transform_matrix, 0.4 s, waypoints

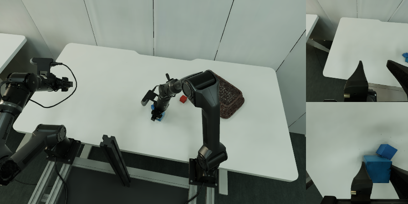R 268 -75 28, 6 17 -98, 94 -34 0, 50. L 187 328 285, 63 7 -78, 11 -99 0, 69. Camera -279 -140 915, 57 10 -82, 16 -99 -1
right matrix: 0.331 0.942 0.058 0.268 0.926 -0.336 0.169 -0.075 0.179 -0.002 -0.984 0.028; gripper: 0.050
left matrix: 0.773 0.109 0.625 0.187 0.081 -0.994 0.072 0.328 0.629 -0.005 -0.777 0.285; gripper: 0.069

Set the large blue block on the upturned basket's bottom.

right matrix: 0.351 0.934 0.063 0.271 0.919 -0.357 0.169 -0.078 0.180 -0.001 -0.984 0.054; gripper: 0.007
left matrix: 0.773 0.109 0.625 0.187 0.081 -0.994 0.073 0.329 0.629 -0.006 -0.777 0.285; gripper: 0.070
